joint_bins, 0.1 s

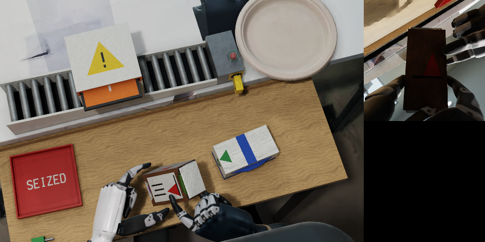R joints -4 -11 32 2 -130 8 -49, 331 36 59, 84 52 -15, -36 75 55, 50, tips -16 77 179, -17 144 189, -23 86 125, -40 84 125, -57 84 117. L joints -9 35 -46 -11 3 -1 28, 348 83 59, 25 -97 -9, 92 20 34, 82, tips 21 75 170, 20 174 173, 26 105 118, 46 107 114, 62 108 107. Camera 123 74 1121, 31 -5 -95, -17 -99 0

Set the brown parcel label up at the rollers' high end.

128 128 128 128 128 128 128 0 128 128 128 128 128 128 128 128 128 128 128 128 128 128 128 127 127 128 128 128 130 128 233 128 128 128 128 128 128 128 128 128 128 128 128 128 128 128
